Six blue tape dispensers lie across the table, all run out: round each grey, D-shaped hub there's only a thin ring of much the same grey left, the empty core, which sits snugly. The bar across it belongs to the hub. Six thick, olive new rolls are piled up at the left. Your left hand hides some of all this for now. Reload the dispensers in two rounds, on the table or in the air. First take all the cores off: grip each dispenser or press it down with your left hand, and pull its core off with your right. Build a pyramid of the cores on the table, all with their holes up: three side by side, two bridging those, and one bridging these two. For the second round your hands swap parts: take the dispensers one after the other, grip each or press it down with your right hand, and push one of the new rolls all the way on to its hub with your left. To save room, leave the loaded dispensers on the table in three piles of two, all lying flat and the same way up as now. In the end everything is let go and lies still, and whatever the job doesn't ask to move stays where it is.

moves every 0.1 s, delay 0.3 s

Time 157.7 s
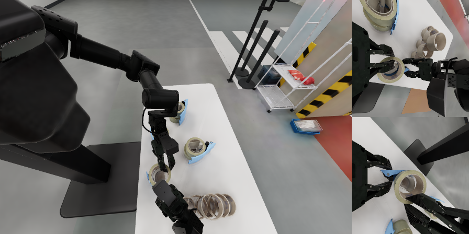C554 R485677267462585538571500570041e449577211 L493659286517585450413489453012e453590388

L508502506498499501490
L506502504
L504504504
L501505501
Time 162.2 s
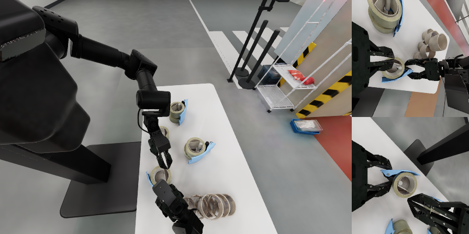C554 R485677267462585538571501570041e448577210 L491662291526583450412498452007e449592397

R499452530501503499490 L498477554500500499540
R497457543501504498490 L497478552500500499540
R493468555502503499490 L497481545500500500529
R493477560502503499490 L498484538500500500516
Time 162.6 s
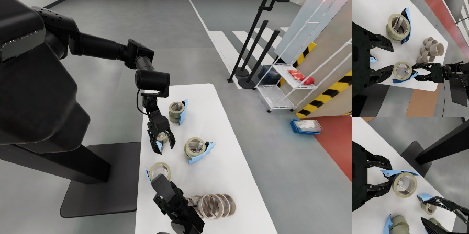C554 R484667270462585537573503568041e447572207 L490651309526583450412498452059e445586411

R491486564502502499490e513511517 L499488528500500499507e483492520
R490489566502502499490e515515522 L500490522e485495515
R490492566502503500490 L498496510
R489493564502502500490 L499499504
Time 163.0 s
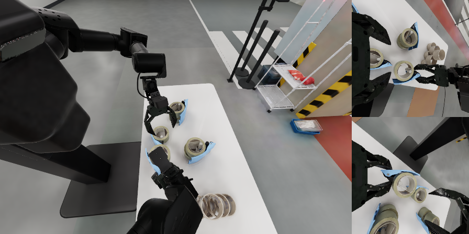C554 R482657290466585540578502563041e449570207 L489644326526583450412498452094e437579425

R491496555501502499490
R492498548
R494504533
R496510521502500500490e502514514
